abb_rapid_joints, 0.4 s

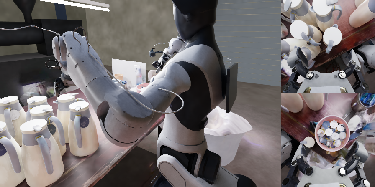R joints -77 -8 106 -121 5 -7 86, 385 -324 282, 51 31 -80, 61 -78 9, 126. L joints 132 -11 -159 -113 -12 -14 -82, 378 401 334, 53 -28 -80, -48 -88 -1, 126. Camera -258 822 596, 52 -77 -36, -83 -56 0
T_ROB_R: MoveAbsJ [-76.8,-8.0,106.3,-120.8,5.4,-7.1,86.2], vmax, fine, tool0;
T_ROB_R: g_MoveTo 126.2;
T_ROB_L: MoveAbsJ [132.1,-10.8,-159.1,-112.9,-11.8,-13.5,-81.8], vmax, fine, tool0;
T_ROB_L: g_MoveTo 126.2;

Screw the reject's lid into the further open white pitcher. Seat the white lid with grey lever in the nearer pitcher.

T_ROB_R: MoveAbsJ [-89.4,7.7,110.4,-123.7,18.8,-21.4,87.8], vmax, fine, tool0;
T_ROB_L: MoveAbsJ [137.6,7.0,-152.8,-106.3,-14.5,-13.0,-81.8], vmax, fine, tool0;
